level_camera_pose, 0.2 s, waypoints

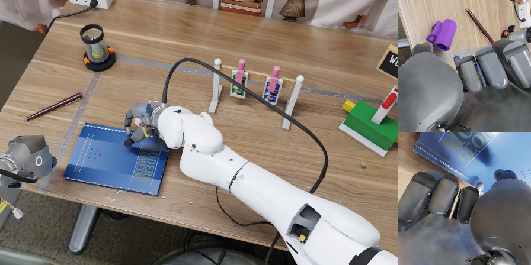R -178 854 500, -41 89 -21, -2 -24 -97, 26, tips -43 -146 234, -40 -179 233, -11 -138 135, 9 -142 131, 21 -151 119. L -394 818 410, -58 68 45, 69 12 71, 48, tips -58 143 230, -56 199 230, -18 148 133, 0 151 127, 13 162 117. Camera 903, 0 86 52, 100 0 0
R455714375459589479498476403026t500500500i500500500m500500500r500500500l500500500 L401704352442568545569512571048t500500500i500500500m500500500r500500500l500500500

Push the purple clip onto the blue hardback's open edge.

R456713375460590480498477403029 L401705353442568545569511571050i500499500
